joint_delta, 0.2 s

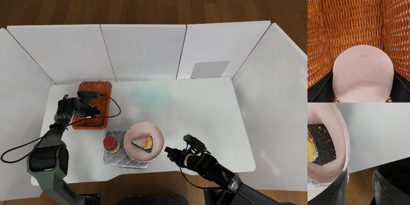R joints 47 70 -39 8 36 72, 179 -85 188, 26 44 -86, -42 -75 -51, 27. L joints 3 112 -79 -5 47 18, 428 326 121, 20 -4 -98, -16 -99 1, 59. Camera 66 9 1006, 42 -3 -91, -4 -100 1

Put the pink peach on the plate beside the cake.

R501501501494505507501 L439425511529560385498
